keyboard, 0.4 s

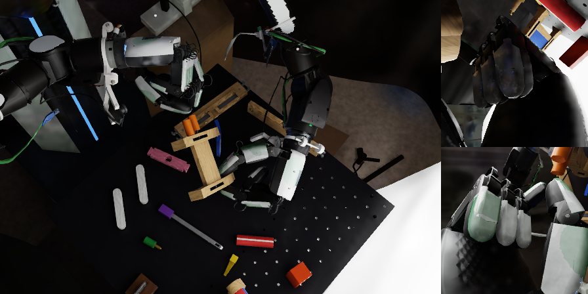R -51 707 393, 54 83 -13, -83 51 -25, 0, tips 39 83 66, 39 59 69, 24 75 5, 40 72 -8, 55 70 -20. L 7 786 282, -95 -22 -24, 15 35 -93, 14, tips 17 -92 80, 18 -50 80, 14 -73 18, 31 -73 7, 48 -74 -3. Camera 913, 0 91 41, 100 0 0

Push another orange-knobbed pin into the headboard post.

R> d4 f2 s7 L> x14
